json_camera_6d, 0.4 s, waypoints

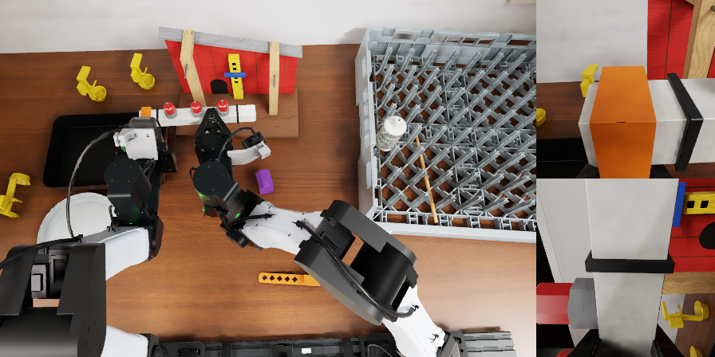R -110 -120 710, -14 -92 37, -4 38 93, 24. L -235 -103 733, -6 -85 52, 100 -4 6, 20. Camera 792, 0 -36 -93
{"right": {"position": [-0.110, -0.120, 0.710], "rotation": [0.990, -0.112, 0.084, -0.036, 0.376, 0.926], "gripper": 0.024}, "left": {"position": [-0.235, -0.103, 0.733], "rotation": [0.035, -0.518, -0.855, 0.997, -0.035, 0.062], "gripper": 0.020}}

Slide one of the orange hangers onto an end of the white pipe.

{"right": {"position": [-0.114, -0.117, 0.709], "rotation": [0.987, -0.134, 0.091, -0.034, 0.379, 0.925], "gripper": 0.012}, "left": {"position": [-0.215, -0.105, 0.737], "rotation": [0.021, -0.522, -0.853, 0.999, -0.027, 0.041], "gripper": 0.008}}
